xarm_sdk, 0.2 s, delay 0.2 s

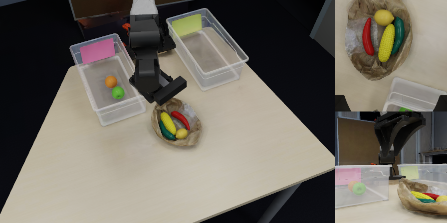R 274 -98 142, -1 9 -100, 33 -94 -9, 40. Camera 887 -258 880, -55 21 -81, 35 94 0
arm.set_servo_cartesian([274.4, -98.3, 142.1, -174.8, -1.1, 19.3])
arm.set_gripper_position(462)

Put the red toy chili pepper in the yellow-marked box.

arm.set_servo_cartesian([313.7, -49.6, 128.1, -171.8, 1.7, 21.5])
arm.set_gripper_position(459)
